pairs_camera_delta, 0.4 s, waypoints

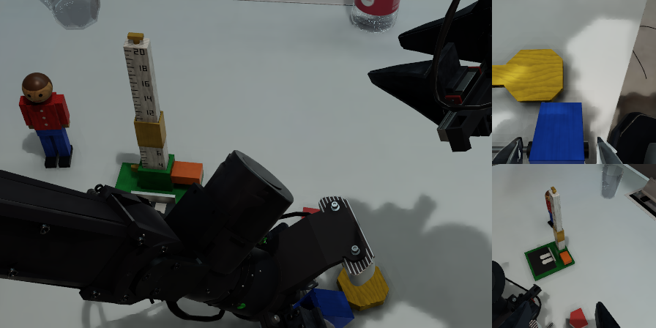R 114 -75 492, -72 -7 69, 56 -64 52, 44. L 67 136 645, 63 34 70, 27 74 -61, 48. Camera 623, 0 -63 -77

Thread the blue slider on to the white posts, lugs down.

R: position x=+0 y=+0 z=+0 rotation rx=-0.1 ry=+0.0 rz=+0.0 grip=+1 | L: position x=+0 y=+0 z=+1 grip=-48
